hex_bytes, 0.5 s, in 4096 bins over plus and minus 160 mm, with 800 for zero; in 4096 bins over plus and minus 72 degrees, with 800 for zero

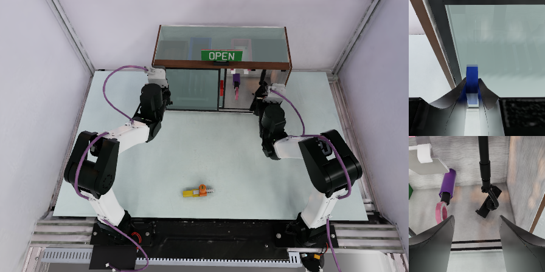R 201 787 638, 5 -1 100, 99 10 -5, 50. L -168 774 672, 5 17 99, 100 0 -5, 12. Camera 955, -2 86 51, 100 2 0

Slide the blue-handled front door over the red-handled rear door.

61C88D50074A6258826D280DC628067FF8067FFFFF
